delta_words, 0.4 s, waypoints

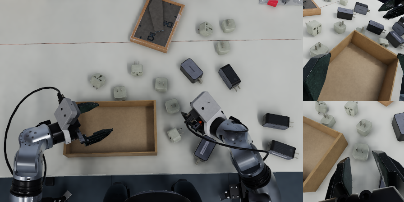R 97 814 246, -57 58 58, 71 -1 70, 32. L -126 791 217, 85 32 41, 49 -26 -83, 82. Camera 917, 0 95 31, 100 0 0

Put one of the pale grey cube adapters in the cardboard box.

R left 28 down 41 away 7 tipnear 8 cw 26 tipright 5 close 1
